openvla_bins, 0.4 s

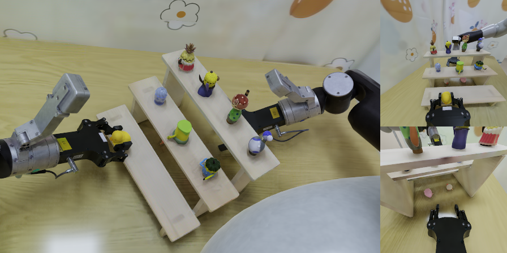R 70 17 830, -94 33 12, -23 -84 49, 51. L -133 22 707, 66 -11 74, 54 76 -36, 30. Camera 701, 22 -54 -81

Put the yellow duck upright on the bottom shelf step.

128 128 128 128 128 128 188 126 110 142 128 128 128 0
